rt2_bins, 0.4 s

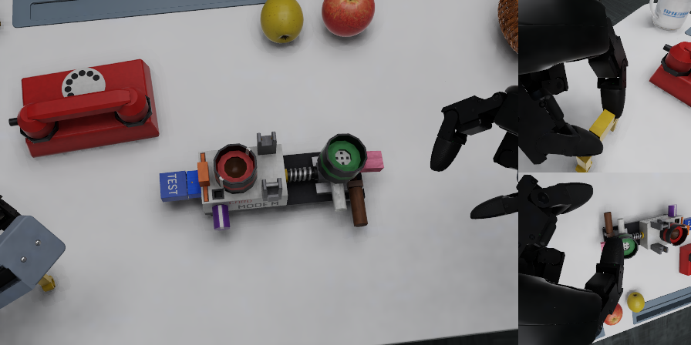R 227 -170 218, -37 59 -72, 90 43 -12, 45, tips 3 55 130, 1 109 124, -41 42 60. L 240 276 69, 5 -44 -90, -97 -23 6, 24, tips 6 -68 119, 2 -107 125, -40 -49 61. Camera 54 30 776, 34 -3 -94, -8 -100 0

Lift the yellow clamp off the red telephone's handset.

0 128 128 128 128 128 128 123 128 128 128 128 128 128 128 128 128 128 128 123 128 128 128 230 128 128 128 128 128 128 128 128 128
